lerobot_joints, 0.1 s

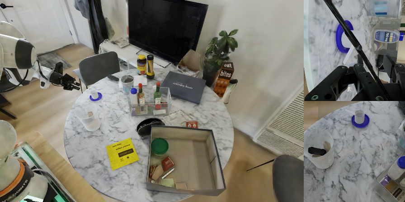R joints 44 62 22 -76 -71 80 -117, 472 393 102, 48 -77 -42, 16 -39 91, 39. Camera 135 -456 736, 58 41 -70, 59 -81 1
{"j1.pos": 44.2, "j2.pos": 62.4, "j3.pos": 22.2, "j4.pos": -76.4, "j5.pos": -70.9, "j6.pos": 80.3, "j7.pos": -117.2, "grip.pos": 44}

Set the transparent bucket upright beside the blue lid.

{"j1.pos": 41.6, "j2.pos": 55.2, "j3.pos": 23.2, "j4.pos": -80.4, "j5.pos": -62.2, "j6.pos": 76.4, "j7.pos": -103.3, "grip.pos": 44}
